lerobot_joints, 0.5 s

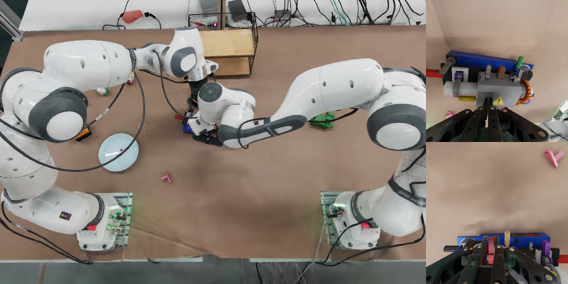R joints 30 35 36 -103 -27 128 -86, 301 42 116, -2 0 -100, 25 97 0, 14. L joints -19 30 -23 -101 -15 114 -31, 390 79 156, -45 -13 -88, 0 -99 15, 0. Camera -57 34 1055, 33 2 -94, -1 -100 -2
{"right_j1.pos": 29.8, "right_j2.pos": 34.8, "right_j3.pos": 35.8, "right_j4.pos": -103.3, "right_j5.pos": -27.1, "right_j6.pos": 128.0, "right_j7.pos": -85.7, "right_grip.pos": 16, "left_j1.pos": -19.3, "left_j2.pos": 29.5, "left_j3.pos": -23.0, "left_j4.pos": -101.1, "left_j5.pos": -14.7, "left_j6.pos": 113.7, "left_j7.pos": -30.8, "left_grip.pos": 0}

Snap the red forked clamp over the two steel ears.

{"right_j1.pos": 30.3, "right_j2.pos": 34.2, "right_j3.pos": 35.3, "right_j4.pos": -103.8, "right_j5.pos": -27.7, "right_j6.pos": 128.5, "right_j7.pos": -85.3, "right_grip.pos": 41, "left_j1.pos": -19.2, "left_j2.pos": 29.6, "left_j3.pos": -23.0, "left_j4.pos": -101.9, "left_j5.pos": -14.9, "left_j6.pos": 114.1, "left_j7.pos": -30.3, "left_grip.pos": 0}
